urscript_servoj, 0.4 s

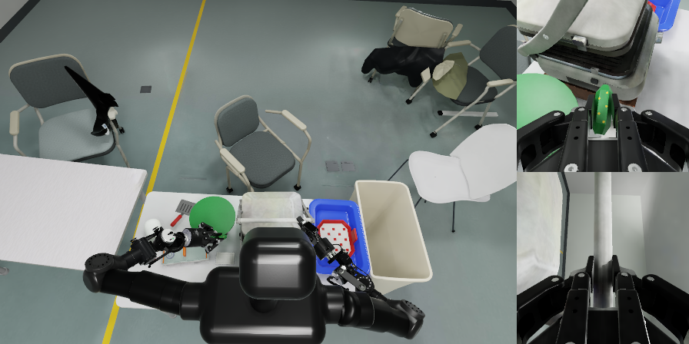R joints -3 -40 50 110 -51 -5 24, 350 -137 347, 76 64 5, -5 -1 100, 21. L joints -40 69 -20 -111 -55 8 24, 295 193 236, 32 -68 -67, -91 -42 0, 22. Camera -135 25 1423, 55 2 -84, 7 -100 2
servoj([-0.0582, -0.7045, 0.8784, 1.9280, -0.8921, -0.0957, 0.4145]) # right
rq_move(194) # right
servoj([-0.6978, 1.2101, -0.3553, -1.9293, -0.9561, 0.1471, 0.4266]) # left
rq_move(190) # left

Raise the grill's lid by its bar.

servoj([0.0402, -0.6925, 0.9171, 1.9245, -0.8415, -0.0878, 0.3323]) # right
rq_move(255) # right
rq_move(203) # left
